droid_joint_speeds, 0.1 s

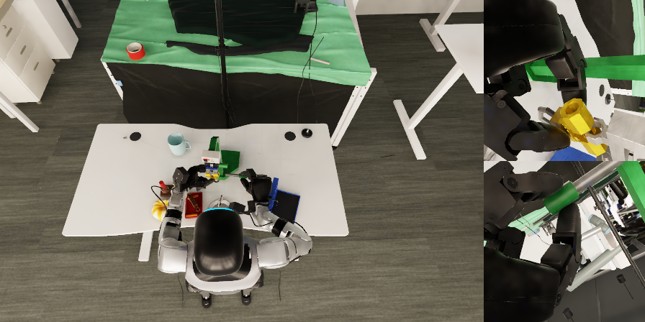R joints -17 -41 50 -16 -18 28 -64, 328 -75 203, 79 47 -40, 47 -5 88, 16, tips 4 72 129, 2 95 124, -44 44 62. L joints -26 17 -10 29 -19 7 -21, 344 44 172, -13 -99 -8, -99 13 3, 17, tips 17 -69 128, 17 -90 131, -33 -36 59. Camera -162 -46 1157, 50 -2 -86, -5 -100 0

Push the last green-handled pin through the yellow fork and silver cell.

[0.00, 0.00, 0.00, 0.00, 0.00, 0.00, 0.00, 1.00, 0.000, 0.000, 0.000, 0.000, 0.000, 0.000, 0.000, 0.000, 0.000, -0.01, 0.17, -0.12, -0.51, 0.16, 0.52, 0.20, 1.00, 0.000, 0.000, 0.000, 0.000, 0.000, 0.000, 0.000, 0.000, 0.000]
